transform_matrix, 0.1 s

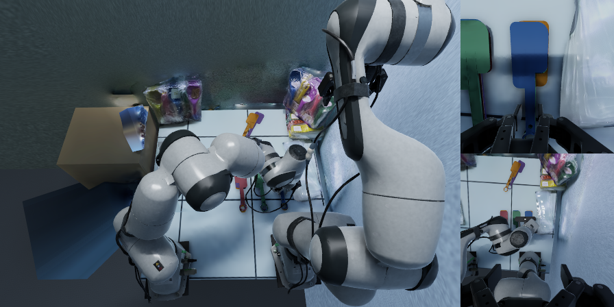R 271 -321 614, 0 0 -100, 0 -100 0, 90. L 244 -252 27, -3 0 -100, 1 -100 0, 29. Camera -171 4 1183, 48 -2 -88, -7 -100 -1
right matrix: 1.000 0.003 -0.003 0.271 0.003 -1.000 0.004 -0.321 -0.003 -0.004 -1.000 0.614; gripper: 0.090
left matrix: 0.999 0.008 -0.033 0.244 0.008 -1.000 0.002 -0.252 -0.033 -0.002 -0.999 0.027; gripper: 0.029

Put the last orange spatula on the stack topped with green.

right matrix: 1.000 0.002 -0.003 0.271 0.002 -1.000 0.003 -0.320 -0.003 -0.003 -1.000 0.614
left matrix: 0.999 0.007 -0.033 0.245 0.007 -1.000 0.002 -0.250 -0.033 -0.002 -0.999 0.036
